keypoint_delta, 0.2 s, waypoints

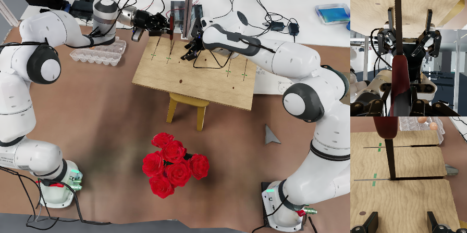R 64 939 823, -61 77 17, 27 0 96, 71. L -6 800 835, 95 15 -26, 25 5 97, 30. Camera 1196, 2 90 44, 100 -2 0

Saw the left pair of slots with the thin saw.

R499515503500498503496498494 L487452475494498475508504532
